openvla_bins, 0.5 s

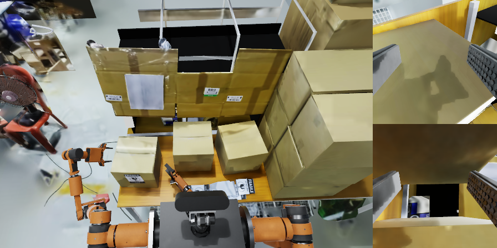R -131 278 1457, -67 -63 40, 1 -55 -83, 73. L -485 199 1462, 40 12 91, 7 -99 10, 73. Camera 1503, -1 -57 -82

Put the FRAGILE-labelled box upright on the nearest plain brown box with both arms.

100 105 139 130 124 111 255 143 156 149 137 141 120 254
